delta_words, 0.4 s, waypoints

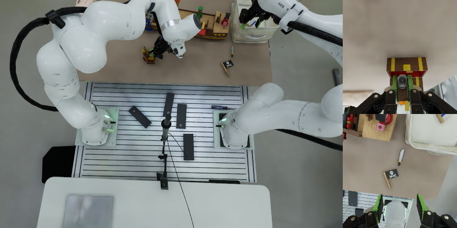R 371 750 617, 0 100 0, 99 0 15, 62. L -97 959 599, -62 78 2, -4 0 -100, 18. Camera 1003, 1 97 25, 100 -1 0

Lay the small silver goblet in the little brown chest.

R right 0 open 1 L right 1 down 12 tipaway 0 close 18
